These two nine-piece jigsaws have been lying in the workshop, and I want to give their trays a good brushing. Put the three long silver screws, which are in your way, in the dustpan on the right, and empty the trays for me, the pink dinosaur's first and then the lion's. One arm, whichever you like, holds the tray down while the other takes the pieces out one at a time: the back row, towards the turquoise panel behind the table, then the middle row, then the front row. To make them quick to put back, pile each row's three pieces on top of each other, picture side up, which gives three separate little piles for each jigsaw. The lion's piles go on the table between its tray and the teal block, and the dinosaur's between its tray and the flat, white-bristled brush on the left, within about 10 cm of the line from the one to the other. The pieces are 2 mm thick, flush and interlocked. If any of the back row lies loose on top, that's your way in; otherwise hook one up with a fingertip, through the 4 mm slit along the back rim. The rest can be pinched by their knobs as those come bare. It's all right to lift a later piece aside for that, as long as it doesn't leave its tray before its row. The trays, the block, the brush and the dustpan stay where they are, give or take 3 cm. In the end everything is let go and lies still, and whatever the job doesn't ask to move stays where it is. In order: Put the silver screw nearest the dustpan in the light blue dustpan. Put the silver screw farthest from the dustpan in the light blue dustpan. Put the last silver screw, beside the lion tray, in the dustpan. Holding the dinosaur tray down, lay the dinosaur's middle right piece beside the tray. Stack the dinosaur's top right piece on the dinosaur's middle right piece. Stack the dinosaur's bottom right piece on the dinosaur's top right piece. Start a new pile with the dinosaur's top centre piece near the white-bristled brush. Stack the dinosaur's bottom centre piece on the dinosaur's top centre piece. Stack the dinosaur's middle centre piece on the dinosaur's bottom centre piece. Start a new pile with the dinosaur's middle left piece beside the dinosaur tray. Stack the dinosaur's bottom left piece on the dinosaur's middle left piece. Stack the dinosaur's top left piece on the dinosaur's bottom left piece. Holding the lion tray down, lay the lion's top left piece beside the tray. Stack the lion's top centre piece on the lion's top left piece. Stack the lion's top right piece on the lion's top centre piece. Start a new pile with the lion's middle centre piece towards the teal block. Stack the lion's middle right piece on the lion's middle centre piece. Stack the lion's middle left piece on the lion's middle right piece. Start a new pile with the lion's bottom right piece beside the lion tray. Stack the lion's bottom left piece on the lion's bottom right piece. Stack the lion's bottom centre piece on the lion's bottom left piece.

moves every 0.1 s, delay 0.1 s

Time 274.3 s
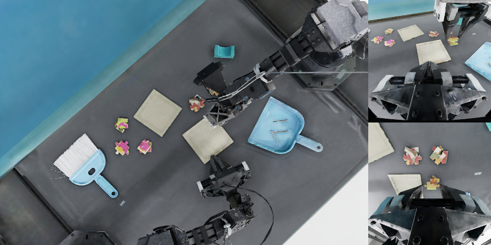C581 R532846318498600498579502561048 L520848285465546581592500540000

R504509505 L502489501500499496500
R504510504501500497490 L504484502501499495500
R502510503501500497490 L502470501501499495514
R503510503502500497490 L500456499502499497506
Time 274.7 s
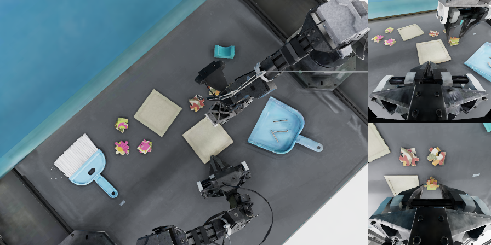C581 R532848318499600499579502562048 L519847284465548580591499541003

R502509503502501497490 L501459500502500497500
R502507503501501498514 L495461495502500497510
R501506502501500498510 L490461491502500498514
R498499500499501500505 L486457486502500498525
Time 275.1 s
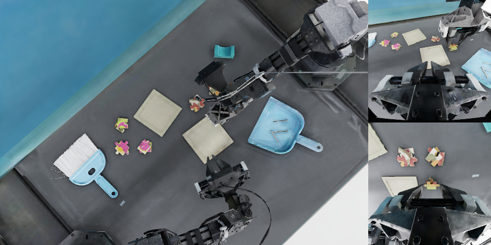C581 R533848319500600499579501562058 L516837283464549580591498542016

R495492499498501503500 L484457483502500498518
R497476500498501503500 L484459481502501498524
R501462502 L484461483502501498516
R511461508 L490472489502501498508
